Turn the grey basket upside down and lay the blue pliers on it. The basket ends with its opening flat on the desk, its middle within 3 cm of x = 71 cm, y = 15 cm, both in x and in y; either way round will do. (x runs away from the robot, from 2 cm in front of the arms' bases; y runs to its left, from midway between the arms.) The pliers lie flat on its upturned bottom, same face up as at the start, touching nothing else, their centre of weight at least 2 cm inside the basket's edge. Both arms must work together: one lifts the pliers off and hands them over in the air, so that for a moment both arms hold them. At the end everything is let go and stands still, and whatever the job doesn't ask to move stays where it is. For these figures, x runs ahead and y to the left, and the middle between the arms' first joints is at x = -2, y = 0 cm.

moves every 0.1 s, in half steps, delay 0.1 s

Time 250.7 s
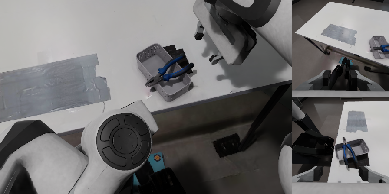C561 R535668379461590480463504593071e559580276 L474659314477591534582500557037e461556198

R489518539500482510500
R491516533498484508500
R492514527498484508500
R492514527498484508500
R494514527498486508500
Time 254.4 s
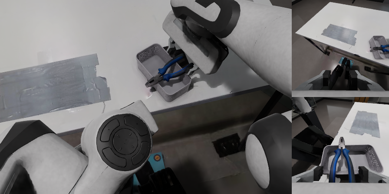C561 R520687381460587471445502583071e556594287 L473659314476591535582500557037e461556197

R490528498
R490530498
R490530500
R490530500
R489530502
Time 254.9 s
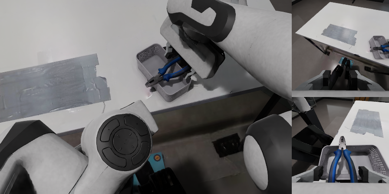C561 R519691379460587471444502583071e555595287 L473659314476591535582500557037e461556197

R491524502
R495520505
R497516505
R497514505
R497514505
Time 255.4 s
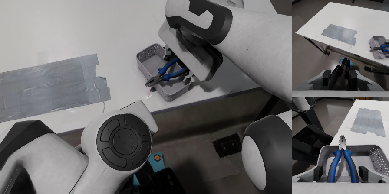C561 R518692379460587471444502583071e555595287 L473659314476591535582500557037e461556197

R497514505
R497512503
R495508503
R498502502
hold
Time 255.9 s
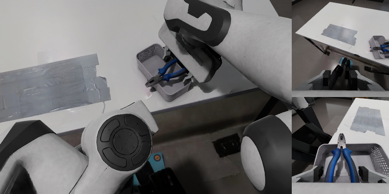C561 R518694380460588473445500584071e554595287 L474659314476591535582500557037e461556197

hold
hold
R502498500500500500460
R502498500500500500460
R502498500500500500460
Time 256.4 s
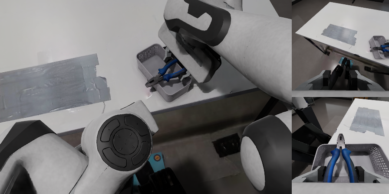C561 R517694380459587474445500584058e554595287 L474659314476591535582500557037e461556197

R502498500500500500460
R502498500500500500460
R502498500500500500460
R504480501 L517510514503500503500
R504462501 L532520530507500506500
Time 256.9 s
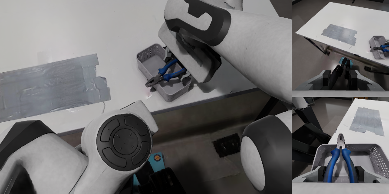C561 R518694380459587474445500584058e554595287 L473659314476591535582500557037e461556198

R518442504500502500490 L553530548511498506500
R528428504 L567538568513498505500
R533428501496504499490 L564536573512496501500
R549430501494506499490 L566536582513496499500
R563434502494508499490 L567536588513496497500
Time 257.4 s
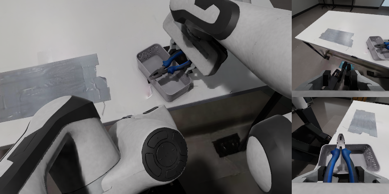C561 R521686382459588476446497584058e556592285 L481663318468585542583504555037e458557208

R571438503494510499490 L571538589513496497500
R581442505492510498490 L577542589511496496500
R585444504492510498490 L579546587513494499500
R587444507492510498490 L577548587513494499500
R563456504494508499490 L558538572511494498500
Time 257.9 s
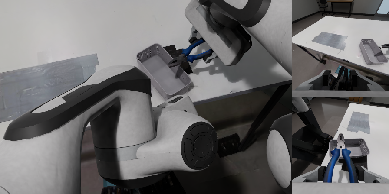C561 R537677385457588479453497588058e562588284 L494669330465579550584503555037e448563230

R562456505494508499490 L556538572511494498500
R564454506494508499490 L555538576512494501500
R576450508492508498490 L560538581516496503500
R562456505492506498490 L551534566512496501500
R564456506493506496490 L553536565512494501500
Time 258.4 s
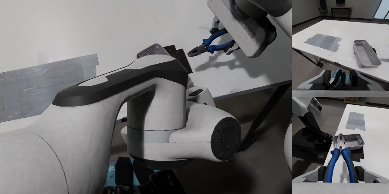C561 R549671388455587482458497590058e566587283 L503675339462574555584503554037e449572244

R560458507493506496490 L547534566512494501500
R556460506493506496490 L545532565512494501500
R554462506493506496490 L542530560512494501500
R540472503493506496490 L530526550511494498500
R533476501493504496490 L525522546509494498500
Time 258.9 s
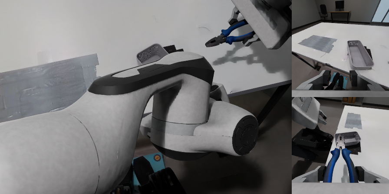C561 R559666390454587484461496592058e570587283 L510679346460571558584503554037e453579252

R527480500493504496490 L520518541509494498500
R524480501493504496490 L516516540509494498500
R524480501493504496490 L517514536509494498500
R524482501493504496490 L515514534509494498500
R525482499491504496490 L514514532509494498500
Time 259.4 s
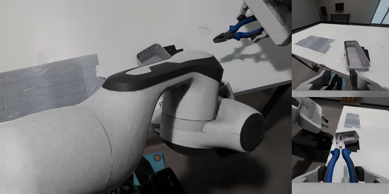C561 R563663391453587485462496593058e572587283 L514681350459569560584503555037e456583255

R525484499491504496490 L514514532509494498500
R520486500491504496490 L512514529507494497500
R516488501491504496490 L509512526507494497500
R510492500491502496490 L505510524507496497500
R506494499491502496490 L501508523505496497500
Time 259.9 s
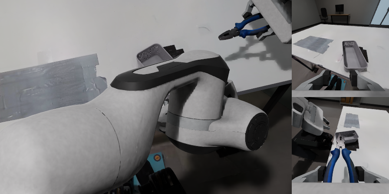C561 R566662391453587485463496593058e573587283 L516682351458568560584503555037e457585257

R506496499493502494490 L500508520505494497500
R506496499493502494490 L500506520505494497500
R506496499493502494490 L500508518505494497500
R504498501 L500508516505496497500
L502508511
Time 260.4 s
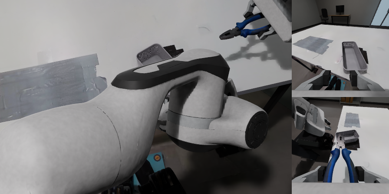C561 R566661390455587483464499593058e573588284 L516682353458567561583502556037e457586258

L501504504
hold
L502496498
L503494497
L501494496
